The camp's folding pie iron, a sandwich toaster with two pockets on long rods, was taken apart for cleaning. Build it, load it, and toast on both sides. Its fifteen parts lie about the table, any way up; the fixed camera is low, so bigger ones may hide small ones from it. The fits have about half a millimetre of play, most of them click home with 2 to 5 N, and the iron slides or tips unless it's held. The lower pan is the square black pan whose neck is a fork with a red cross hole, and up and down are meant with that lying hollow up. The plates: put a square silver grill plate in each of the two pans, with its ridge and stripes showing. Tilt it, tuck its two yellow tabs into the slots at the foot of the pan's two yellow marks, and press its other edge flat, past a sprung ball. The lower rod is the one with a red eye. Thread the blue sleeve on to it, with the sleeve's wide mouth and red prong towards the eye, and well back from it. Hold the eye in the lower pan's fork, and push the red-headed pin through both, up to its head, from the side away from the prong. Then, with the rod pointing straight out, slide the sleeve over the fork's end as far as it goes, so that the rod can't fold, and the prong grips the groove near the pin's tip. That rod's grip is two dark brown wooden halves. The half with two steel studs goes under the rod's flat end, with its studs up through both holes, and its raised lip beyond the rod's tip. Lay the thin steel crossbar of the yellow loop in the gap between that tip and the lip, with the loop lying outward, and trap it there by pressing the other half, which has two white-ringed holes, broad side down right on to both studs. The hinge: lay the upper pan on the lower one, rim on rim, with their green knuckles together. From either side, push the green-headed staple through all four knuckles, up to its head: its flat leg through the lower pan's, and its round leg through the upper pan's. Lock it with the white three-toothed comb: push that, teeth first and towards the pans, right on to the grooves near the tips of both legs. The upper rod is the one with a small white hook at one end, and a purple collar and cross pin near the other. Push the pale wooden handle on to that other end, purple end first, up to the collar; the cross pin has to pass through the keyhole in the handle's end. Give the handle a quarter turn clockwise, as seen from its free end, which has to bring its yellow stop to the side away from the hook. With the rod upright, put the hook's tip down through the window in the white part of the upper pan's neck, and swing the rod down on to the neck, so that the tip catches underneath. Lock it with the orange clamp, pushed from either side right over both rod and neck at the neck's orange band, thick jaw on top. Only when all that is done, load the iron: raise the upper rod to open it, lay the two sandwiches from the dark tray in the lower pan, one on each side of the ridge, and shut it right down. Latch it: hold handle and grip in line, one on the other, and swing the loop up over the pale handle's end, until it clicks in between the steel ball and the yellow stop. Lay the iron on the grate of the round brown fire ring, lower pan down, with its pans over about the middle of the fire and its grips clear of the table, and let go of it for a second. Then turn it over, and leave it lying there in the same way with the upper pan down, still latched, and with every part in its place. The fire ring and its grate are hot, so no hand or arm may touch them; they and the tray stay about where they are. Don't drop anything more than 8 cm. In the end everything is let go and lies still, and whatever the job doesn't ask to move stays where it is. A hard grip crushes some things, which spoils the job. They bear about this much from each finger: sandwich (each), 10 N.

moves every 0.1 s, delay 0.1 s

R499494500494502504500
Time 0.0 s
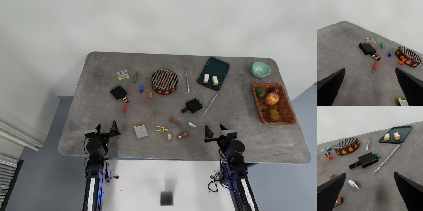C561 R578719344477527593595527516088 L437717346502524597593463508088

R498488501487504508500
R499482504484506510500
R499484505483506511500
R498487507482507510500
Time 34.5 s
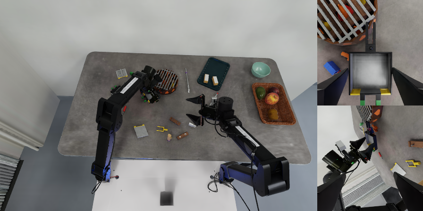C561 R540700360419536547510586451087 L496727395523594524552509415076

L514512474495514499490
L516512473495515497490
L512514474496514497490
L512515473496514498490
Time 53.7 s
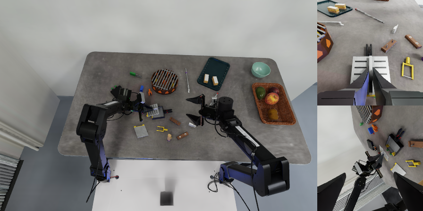C561 R540700360419536547510586451087 L499731373585551512516497401005

L520509507494499499496
L519509506494499499496
L512507504496499499496
L504509504
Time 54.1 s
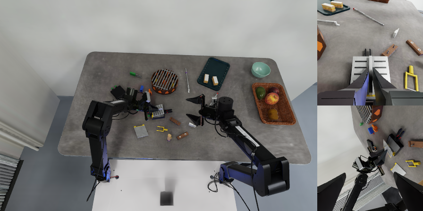C561 R540700360419536547510586451087 L506734374586550509515491402005

L500511503
L500511503
L500509502
L500506503
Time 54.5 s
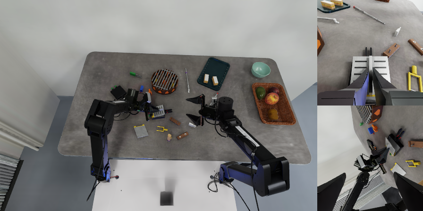C561 R540700360419536547510586451087 L506736375586550509515491402005

L499504504
L499504503503499501496
L499504502506499502496
L500506501508499502496
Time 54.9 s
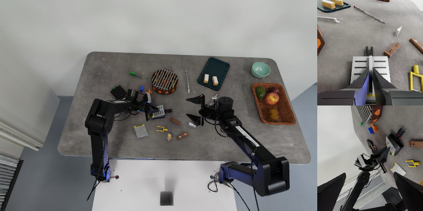C561 R540700360419536547510586451087 L506738375586550509516492402005

L501504502509499502496
L500505502506499502496
L500506502503499501496
L499507502
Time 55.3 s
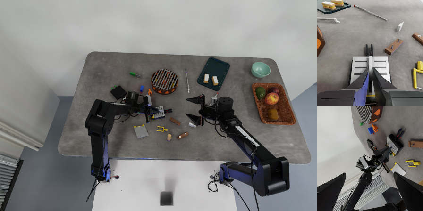C561 R540700360419536547510586451087 L506739374585550513516499401005

L499508502
L499507502
L499505502
L499504502
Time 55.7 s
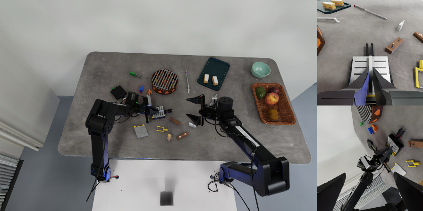C561 R540700360419536547510586451087 L506740374585550514516500401005

L499504502
L499503502
L499502502
L499502501
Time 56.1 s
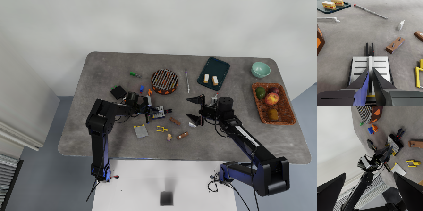C561 R540700360419536547510586451087 L506741375585550514516500401005

L499502501
L499502501
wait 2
L498501500
L497501500
L496501499
L495501499
L494501499
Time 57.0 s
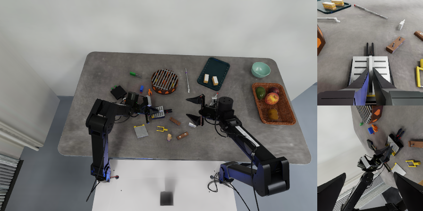C561 R540700360419536547510586451087 L506741375586550514516501401005

L494501498
L496503498499500505496
L498505498498500509496
L498506499498499511496
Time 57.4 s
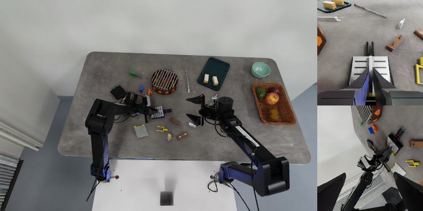C561 R540700360419536547510586451087 L505741375585552514516501401005

L499506499498499511496
L499506498498499512496
L500506498498500512496
L500506497498500510496
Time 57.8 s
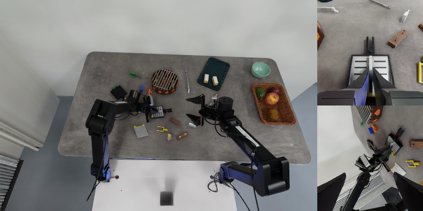C561 R540700360419536547510586451087 L505743375576564513516501401005

L500505497498500508496
L500505497498500507496
L500505497499500507496
L500505497499501505496
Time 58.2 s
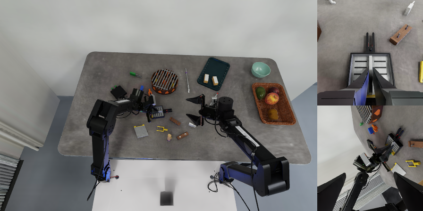C561 R540700360419536547510586451087 L505744375571569513517501401005

L501505497499501504496
L500504497
L500504497
L500504497
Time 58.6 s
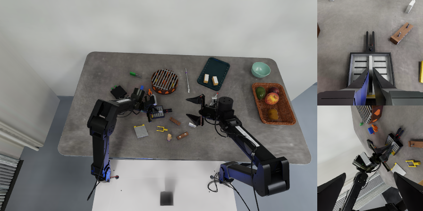C561 R540700360419536547510586451087 L505744375569571512516501401005

L500504497
L500504497
L500503498
L500503498
L499503498
L499503499
L499503499
L499502499
L499502499
L499502499
L499502499
L499502499
L499502499
L499502499
L499502499
L499502499499500500514
L500501500
L500499500499500499512
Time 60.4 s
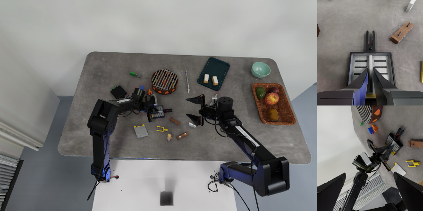C561 R540700360419536547510586451087 L505744376568572513516503401011

L501500496
L501500495497501498500
L501500495497501498500
L501500495497501498500
L489489499496497500500
L476478503495492502500
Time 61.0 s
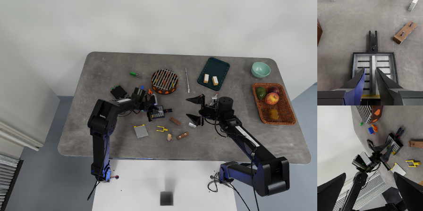C561 R540700360419536547510586451087 L505744376568572513516503401018

L474476515494486505500
L480475528496482504500
L487478532497480503523
L489480534498478503523
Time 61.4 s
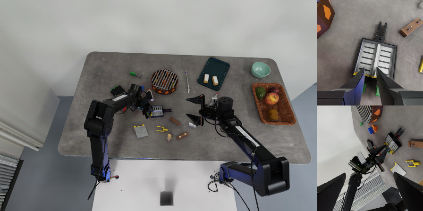C561 R540700360419536547510586451087 L496741379557580515532495405023

L490481534499477502514
L489482533499477502500
L489483533499477501500
L488484533500477501500
